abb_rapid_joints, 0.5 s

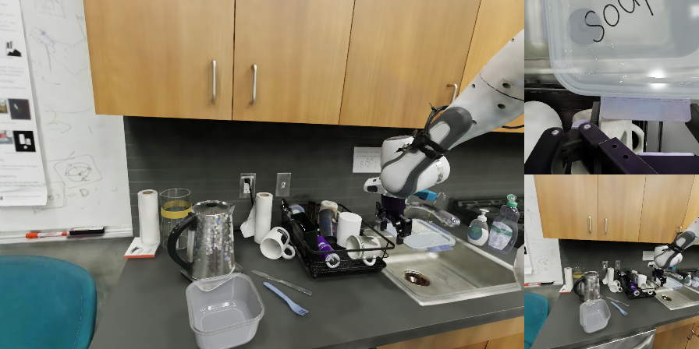R joints -58 9 27 -133 -26 146 -78, 453 -290 273, -1 -21 -98, -93 35 -6, 77. Camera 55 516 670, 80 -54 -26, -55 -84 6
MoveAbsJ [-58.2,9.4,27.2,-133.4,-26.2,145.9,-78.4], vmax, fine, tool0;
g_MoveTo 76.6;

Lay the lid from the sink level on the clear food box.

MoveAbsJ [-50.6,-6.5,33.3,-137.2,-13.6,137.5,-76.0], vmax, fine, tool0;
g_MoveTo 36.0;
